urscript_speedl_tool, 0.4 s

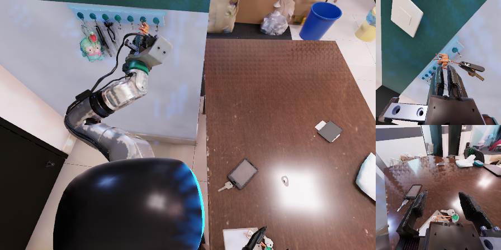R 239 600 -51, 66 14 73, 72 15 -68, 71. L -135 366 486, 1 -11 99, 62 78 8, 10. Camera 711, 0 89 46, 100 0 0

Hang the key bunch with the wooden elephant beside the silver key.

speedl(in_tool([0.000, 0.000, 0.000, 0.00, 0.00, 0.00]), a=5) # right
rq_move(0) # right
speedl(in_tool([-0.077, -0.076, 0.033, 0.16, -0.26, 0.04]), a=5) # left
rq_move(245) # left
